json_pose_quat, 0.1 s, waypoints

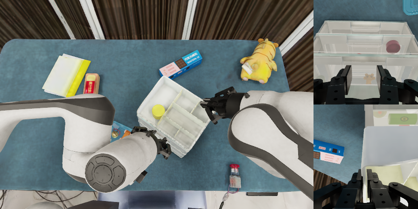R 432 -153 242, 34 54 -77, -85 53 0, 5. L 323 -6 186, 39 -25 -89, 53 85 -1, 33. Camera 192 -17 845, 35 3 -94, 7 -100 -1
{"right": {"position": [0.432, -0.153, 0.242], "rotation": [0.295, -0.456, 0.824, 0.164], "gripper": 0.005}, "left": {"position": [0.323, -0.006, 0.186], "rotation": [0.227, 0.264, 0.935, -0.072], "gripper": 0.033}}

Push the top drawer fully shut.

{"right": {"position": [0.433, -0.157, 0.241], "rotation": [0.295, -0.449, 0.828, 0.158], "gripper": 0.000}, "left": {"position": [0.330, -0.012, 0.182], "rotation": [0.227, 0.265, 0.935, -0.067]}}
